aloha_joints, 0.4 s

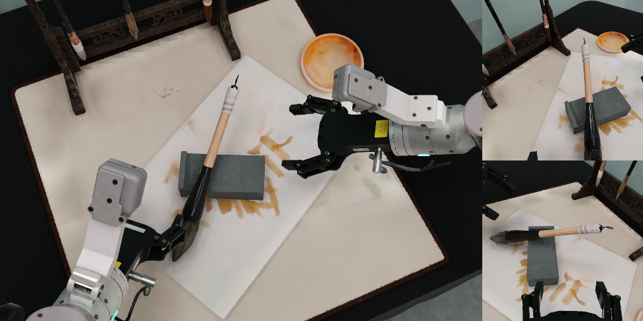R joints 12 50 -31 -101 28 18 31, 442 -111 95, 45 72 -52, 87 -49 8, 72. L joints -3 41 29 -121 -31 51 0, 407 106 96, 62 -45 -65, -63 -78 -6, 72. Camera 168 66 812, 35 -13 -93, -34 -94 0
[-0.052, 0.708, 0.511, -2.118, -0.533, 0.891, 0.002, 1.00, 0.211, 0.875, -0.548, -1.771, 0.490, 0.314, 0.545, 1.00]

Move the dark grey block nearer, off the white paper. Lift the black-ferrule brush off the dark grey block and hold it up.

[-0.050, 0.675, 0.531, -2.151, -0.552, 0.976, 0.025, 1.00, 0.244, 0.872, -0.584, -1.768, 0.489, 0.342, 0.606, 1.00]
